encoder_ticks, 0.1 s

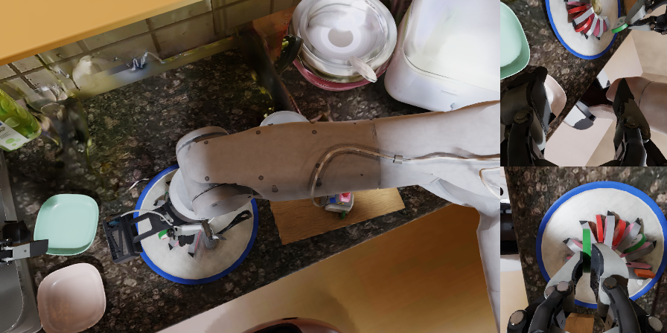R joints 16 -75 -17 -88 3 -18 52, 396 87 137, 0 42 -91, 100 2 1, 8. L joints -41 -32 58 -77 -59 -41 -62, 436 288 207, 2 -74 -67, -47 -60 65, 62. Camera 238 -5 812, 31 -12 -94, -35 -94 0
2234,1190,1858,1047,2078,1843,2638,8,1581,1683,2707,1168,1373,1578,1338,62

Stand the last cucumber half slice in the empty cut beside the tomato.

2239,1168,1845,1055,2020,1770,2625,0,1573,1683,2720,1177,1330,1642,1300,62
